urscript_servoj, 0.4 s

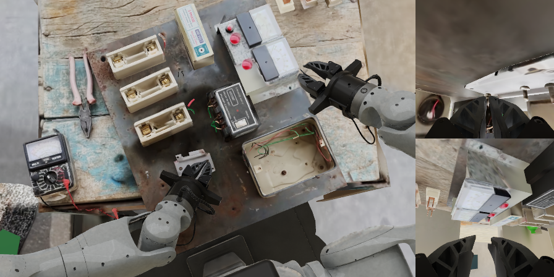R joints -91 24 43 -123 -90 18 -3, 389 -325 189, 74 35 -57, -40 92 4, 20. L joints 33 -48 26 -120 110 -4 -41, 293 -54 43, 50 -59 -63, 73 69 -7, 2. Camera 148 -3 1218, 17 -7 -98, -36 -93 0
servoj([-1.5912, 0.4136, 0.7552, -2.1434, -1.5706, 0.3087, -0.0544]) # right
rq_move(189) # right
servoj([0.5781, -0.8320, 0.4498, -2.0874, 1.9232, -0.0761, -0.7146]) # left
rq_move(248) # left

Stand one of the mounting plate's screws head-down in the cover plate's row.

servoj([0.5790, -0.8319, 0.4478, -2.0871, 1.9221, -0.0808, -0.7126]) # left
rq_move(199) # left
